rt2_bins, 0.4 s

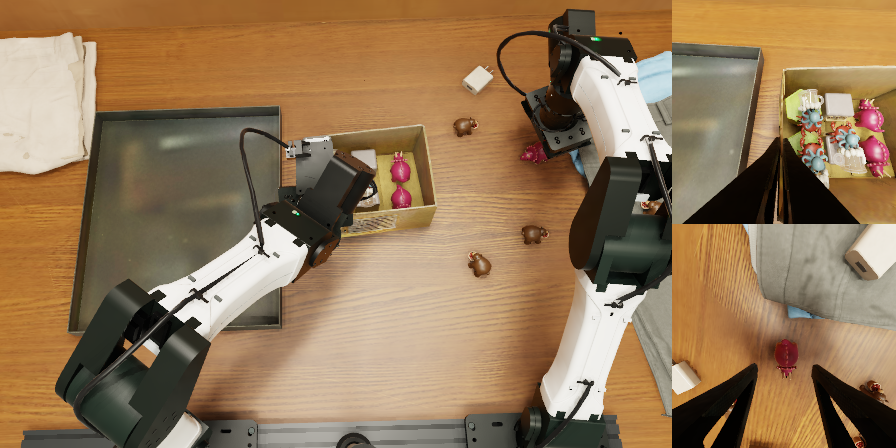R 464 -326 61, 8 -17 -98, -96 -28 -3, 58. L 369 60 90, 65 5 -76, 6 -100 -1, 5. Camera 17 29 898, 34 0 -94, -2 -100 -1

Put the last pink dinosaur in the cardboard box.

0 131 126 103 129 129 133 95 128 128 128 128 128 128 255
